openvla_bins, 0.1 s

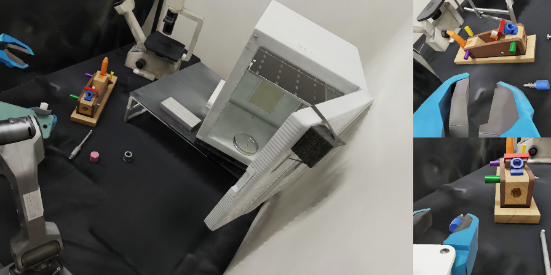R -568 -77 977, -11 -55 83, 91 28 30, 51. L -603 -262 940, 52 17 84, 4 97 -23, 30. Camera 867, 37 -66 -66

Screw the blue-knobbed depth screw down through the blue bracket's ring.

126 130 128 128 128 128 86 128 128 128 128 128 128 51
